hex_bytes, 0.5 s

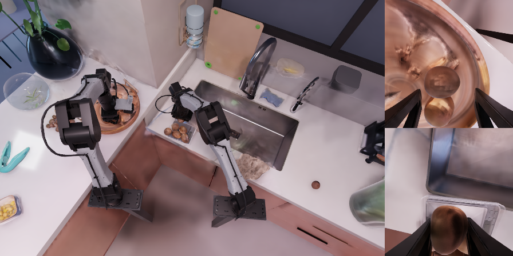R -34 1020 586, -7 99 13, 96 10 -27, 41. L -336 891 519, 0 100 -1, 15 -1 -99, 63. Camera 1094, 2 89 46, 100 -2 0

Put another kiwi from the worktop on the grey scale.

7F38088807F28007FE9E98017FD8C78008008005A5
